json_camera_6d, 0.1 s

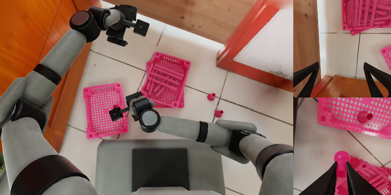R -40 54 834, -8 25 97, -38 -90 20, 17. L -65 -249 739, 32 2 95, -33 94 9, 88. Camera 942, 1 -30 -95
{"right": {"position": [-0.040, 0.054, 0.834], "rotation": [-0.921, 0.350, -0.169, -0.380, -0.903, 0.199], "gripper": 0.017}, "left": {"position": [-0.065, -0.249, 0.739], "rotation": [0.885, 0.346, -0.311, -0.335, 0.938, 0.092], "gripper": 0.088}}

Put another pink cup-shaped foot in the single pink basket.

{"right": {"position": [-0.082, 0.058, 0.836], "rotation": [-0.853, 0.470, -0.225, -0.509, -0.846, 0.160], "gripper": 0.000}, "left": {"position": [-0.065, -0.249, 0.739], "rotation": [0.885, 0.346, -0.311, -0.335, 0.938, 0.092], "gripper": 0.090}}
